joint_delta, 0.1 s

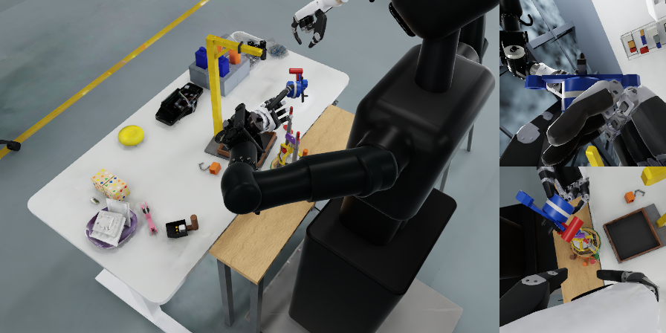R joints 150 -36 -39 101 1 13 -40, 378 -101 433, -12 48 -87, 98 -9 -19, 31, tips -15 118 192, -16 176 201, -26 128 150, -48 134 143, -69 139 137. L joints -77 50 -2 -104 -34 -3 23, 342 16 366, 13 -91 40, 48 -30 -83, 43, tips 58 124 193, 60 189 202, 60 135 146, 80 139 136, 101 145 128. Camera -145 775 1143, 40 -48 -78, -77 -64 0

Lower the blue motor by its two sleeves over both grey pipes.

R500500500500500500500506i500499500 L487507503516579455499457i500500500
